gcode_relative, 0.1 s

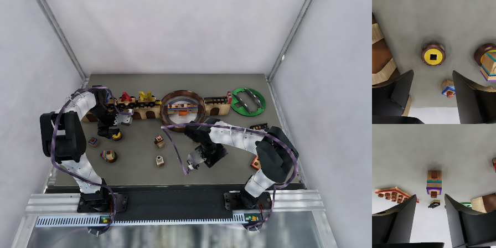R 201 -191 74, 8 -23 -97, 83 55 -7, 52. L 326 313 65, -2 -26 -96, -100 4 1, 71. Camera -184 -23 902, 54 -2 -84, -2 -100 2

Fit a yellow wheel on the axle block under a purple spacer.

T1 G91 G1 X0.0 Y-1.2 Z-6.1 A-0.1 B0.3 C-0.1 S51.5
T2 G91 G1 X0.0 Y0.0 Z0.0 A0.0 B0.0 C0.0 S71.7
